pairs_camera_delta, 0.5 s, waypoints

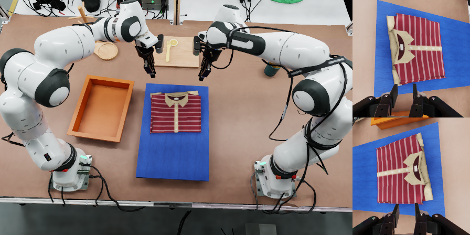R 124 -203 1209, -28 68 68, 3 -70 71, 32. L -116 -218 1210, 22 71 67, -5 70 -71, 31. Camera 1282, 2 -40 -92

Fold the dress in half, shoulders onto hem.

R: position x=+1 y=-1 z=+1 rotation rx=+0.1 ry=+0.1 rz=+0.3 grip=-1 | L: position x=+3 y=-1 z=+2 rotation rx=+0.2 ry=-0.3 rz=-0.7 grip=+1
